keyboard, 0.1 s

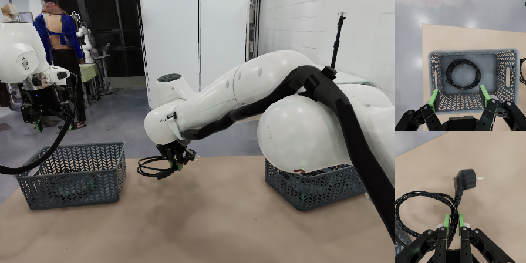R -83 456 816, -1 96 27, 91 12 -39, 16. L -477 311 813, -4 97 23, 99 0 16, 80. Camera 535, -1 37 93, 100 3 0

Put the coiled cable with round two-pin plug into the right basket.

R> d18 r12 s1 q2 x16
